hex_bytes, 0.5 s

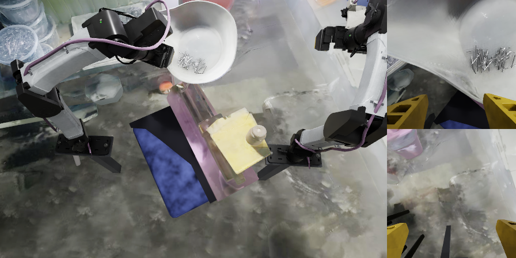R 453 665 520, 3 89 45, 100 0 -6, 94. L -101 650 481, 23 81 54, 92 0 -39, 59. Camera 969, 1 94 34, 100 -1 0

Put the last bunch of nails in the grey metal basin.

8008008008008008000007465328B68F97B06835DC
